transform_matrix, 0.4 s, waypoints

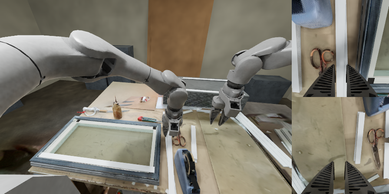R 243 -337 132, 17 -5 -98, 29 96 0, 32. L 251 -101 26, 21 -2 -98, 12 99 0, 34. Base. Camera -234 28 573, 86 1 -51, 1 -100 -1
right matrix: -0.943 0.290 0.166 0.243 0.285 0.957 -0.051 -0.337 -0.174 -0.001 -0.985 0.132; gripper: 0.032
left matrix: -0.970 0.122 0.210 0.251 0.120 0.993 -0.022 -0.101 -0.211 0.004 -0.977 0.026; gripper: 0.034
base: 0.000 0.000 0.000

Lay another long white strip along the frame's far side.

right matrix: -0.940 0.294 0.171 0.243 0.289 0.956 -0.054 -0.337 -0.179 -0.001 -0.984 0.131; gripper: 0.033
left matrix: -0.970 0.126 0.209 0.251 0.124 0.992 -0.021 -0.101 -0.210 0.005 -0.978 0.020; gripper: 0.036
base: 0.000 0.000 -0.001
